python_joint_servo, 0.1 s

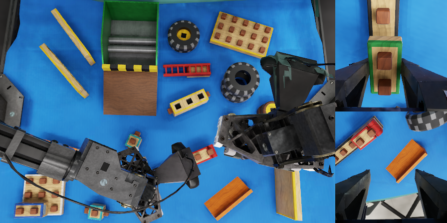R joints 16 -3 7 1 86 119, -97 -144 219, -1 0 -100, -24 -97 1, 45. L joints -22 25 3 0 61 -45, -165 57 45, 0 -1 -100, -92 -40 1, 31. Camera -134 11 681, 21 -2 -98, 1 -100 2
right.servo_j([0.284, -0.050, 0.126, 0.014, 1.503, 2.085])
right.gripper.move(0.045)
left.servo_j([-0.375, 0.437, 0.054, -0.001, 1.065, -0.784])
left.gripper.move(0.031)

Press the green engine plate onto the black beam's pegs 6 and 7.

right.gripper.move(0.046)
left.servo_j([-0.375, 0.446, 0.058, 0.014, 1.065, -0.792])
left.gripper.move(0.018)
